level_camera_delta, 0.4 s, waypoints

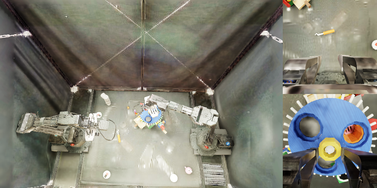R 76 1097 403, 0 100 0, -33 0 94, 36. L -250 975 232, 29 96 0, -2 0 -100, 30. Camera 1250, 1 90 44, 100 -1 0

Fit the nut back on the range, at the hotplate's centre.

R501499499501605501464 L500500500500500500499
